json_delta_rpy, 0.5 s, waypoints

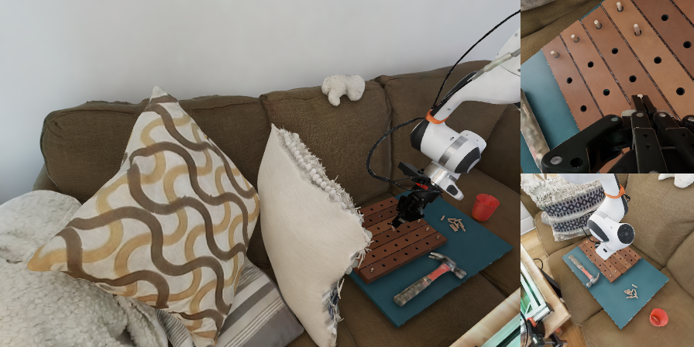R 462 -17 139, 1 59 -81, 85 -44 -31, 4. Camera 1 733 880, 70 -37 -60, -43 -90 5

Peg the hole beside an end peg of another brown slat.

{"arm": {"position": {"x": 2.4, "y": 74.4, "z": -4.9}, "rotation": {"roll": 11.9, "pitch": -20.2, "yaw": 16.3}, "grip": 0.00}}
